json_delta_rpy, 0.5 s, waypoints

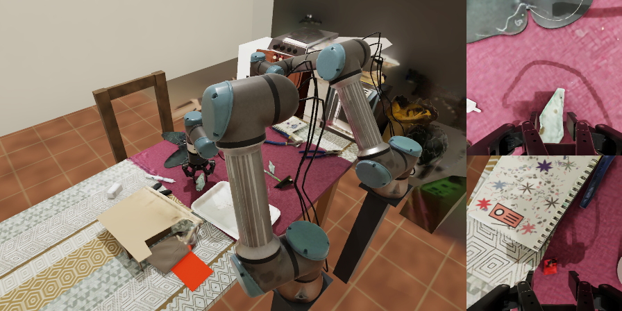R 747 -269 58, 0 0 -100, -51 86 0, 54. L 555 261 14, -1 -1 -100, -54 -84 1, 47. Camera -199 759 875, 57 -52 -63, -67 -74 0

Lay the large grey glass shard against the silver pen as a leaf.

{"left": {"position": {"x": 0.3, "y": 0.8, "z": 0.8}, "grip": 0.08}}
